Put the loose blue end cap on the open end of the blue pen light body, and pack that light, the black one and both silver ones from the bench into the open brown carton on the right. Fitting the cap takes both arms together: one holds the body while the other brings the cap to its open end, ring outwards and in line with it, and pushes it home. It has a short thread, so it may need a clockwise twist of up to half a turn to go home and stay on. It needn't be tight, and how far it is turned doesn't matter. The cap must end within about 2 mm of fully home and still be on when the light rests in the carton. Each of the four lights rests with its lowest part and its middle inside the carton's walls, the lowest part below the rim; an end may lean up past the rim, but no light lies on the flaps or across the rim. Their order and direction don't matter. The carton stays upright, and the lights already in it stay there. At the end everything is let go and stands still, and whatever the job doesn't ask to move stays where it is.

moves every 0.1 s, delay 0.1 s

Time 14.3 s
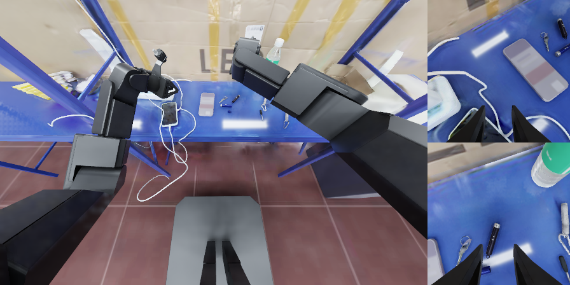C560 R533588381521585548592500461032e574551311 L459584365546567558579500438028e411585270

R490524497504511498500
R491527495501506499500
R493524495500505499500
R494517496501505500500
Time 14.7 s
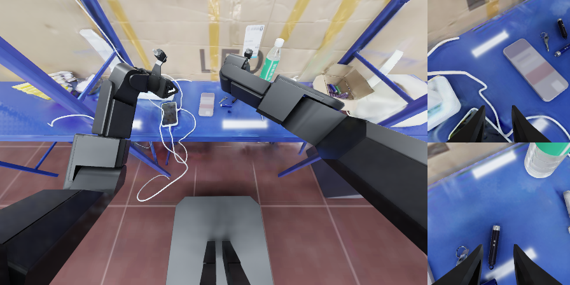C560 R532596381530581550586499449032e567556311 L459584365546567558579500438028e411585270

R490511497
R490512496
R492512497
R491514496
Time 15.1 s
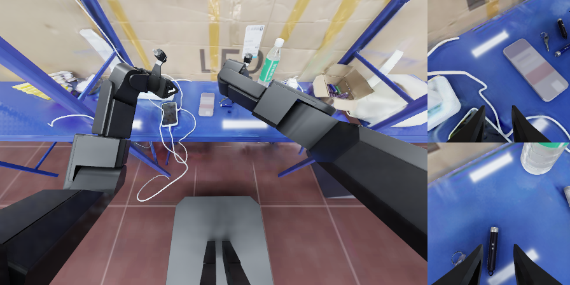C560 R533598381531580550585500447032e565559309 L459584365546567558579500438028e411585270

R490514495
R489514495e489517492
R490510496e490515493
R489512493497500503500
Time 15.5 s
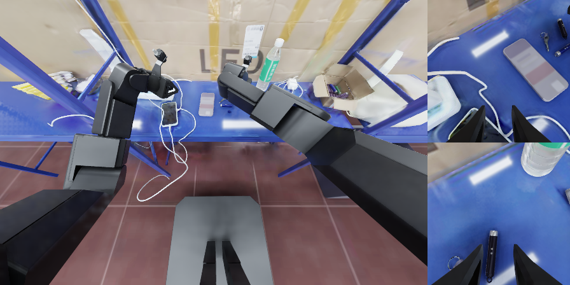C560 R533600381532580551585500447032e564562308 L459584365546567558579500438028e411585270

R490507495
R491505496
R491505496
R491505496
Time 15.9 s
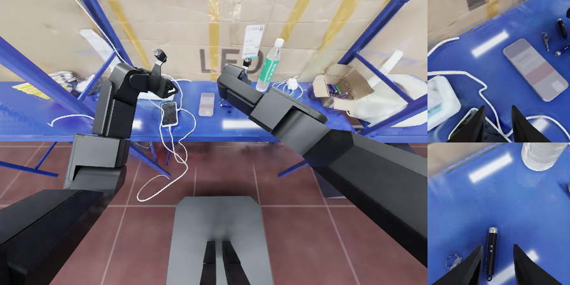C560 R532601381532580551585500447032e563563307 L459584365546567558579500438028e411585270

R492504497
R495502498
hold
hold
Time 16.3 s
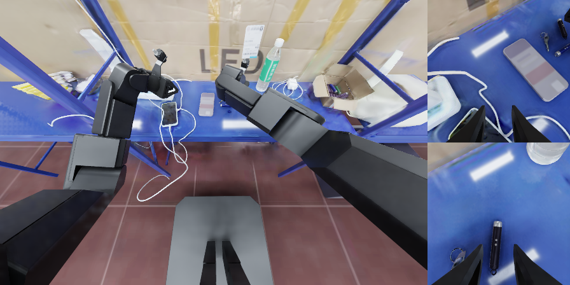C560 R530602380531581550585500447032e562564307 L459584365546567558579500438028e411585270

hold
R500503500
R500505501
R499507501
R499508501
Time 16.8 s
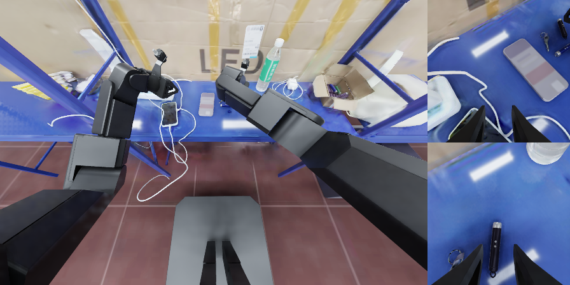C560 R531603380531581550585500447032e562565307 L459584365546567558579500438028e411585270

R498507500
R499507500
R499507500e494510494
R499507500e494510494
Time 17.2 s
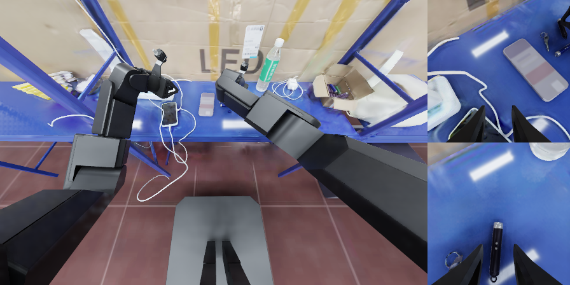C560 R531605381531580551585500448032e561567305 L459584365546567558579500438028e411585270

R498510498
R500508500
R500505500
R499507499
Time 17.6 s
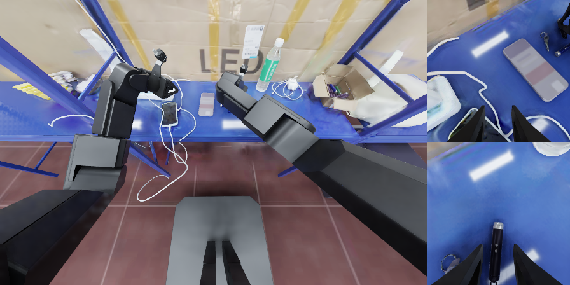C560 R531608381531581550585500447032e559570304 L459584365546567558579500438028e411585270

R498508499
R498507499
R499507499
R500507500
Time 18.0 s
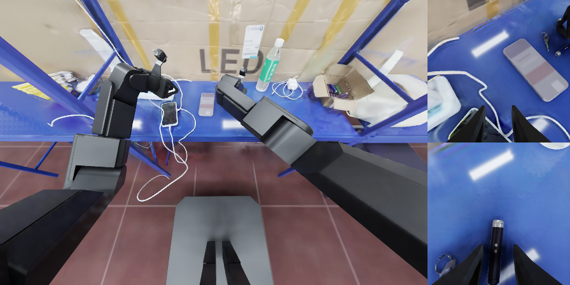C560 R530610381531581550585500447032e558571303 L459584365546567558579500438028e411585270

R499507500
R499508499
R500500500500500500500
R500500500
